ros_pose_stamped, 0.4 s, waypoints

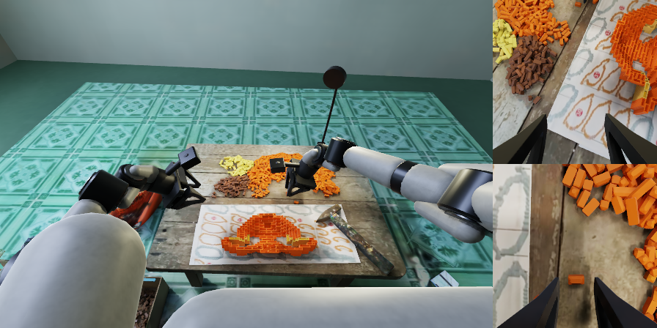R 553 -72 23, -2 37 -93, 100 4 -1, 29. L 461 190 134, 26 -66 -71, -93 -36 0, 49. Base. Camera 66 58 641, 70 1 -71, 0 -100 -1
right_pose: {position: {x: 0.5530, y: -0.0723, z: 0.0229}, orientation: {x: -0.680, y: -0.708, z: -0.129, w: 0.139}}
right_gripper: {position: 0.0289}
left_pose: {position: {x: 0.4609, y: 0.1898, z: 0.1342}, orientation: {x: 0.763, y: -0.521, z: 0.316, w: 0.217}}
left_gripper: {position: 0.0491}
base: {forward: 0.0000, left: 0.0000, turn_left: 0.000}

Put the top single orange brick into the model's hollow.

right_pose: {position: {x: 0.5509, y: -0.0683, z: 0.0171}, orientation: {x: -0.682, y: -0.706, z: -0.129, w: 0.142}}
right_gripper: {position: 0.0294}
left_pose: {position: {x: 0.4607, y: 0.1889, z: 0.1345}, orientation: {x: 0.762, y: -0.525, z: 0.312, w: 0.216}}
left_gripper: {position: 0.0506}
